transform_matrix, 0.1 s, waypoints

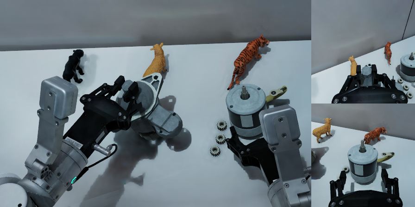R 582 -201 78, 86 31 -41, 34 -94 0, 70. L 608 7 175, 89 -40 -23, -41 -91 0, 21. Camera 299 -208 735, 43 25 -87, 11 -97 -22
right matrix: 0.387 0.337 0.858 0.582 0.138 -0.942 0.307 -0.201 0.912 0.000 -0.411 0.078; gripper: 0.070
left matrix: 0.206 -0.407 0.890 0.608 -0.093 -0.914 -0.396 0.007 0.974 -0.001 -0.226 0.175; gripper: 0.021

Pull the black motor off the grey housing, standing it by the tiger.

right matrix: 0.383 0.338 0.860 0.584 0.141 -0.941 0.308 -0.201 0.913 0.003 -0.408 0.080; gripper: 0.071
left matrix: 0.207 -0.410 0.889 0.607 -0.089 -0.912 -0.400 0.006 0.974 0.004 -0.225 0.175; gripper: 0.000
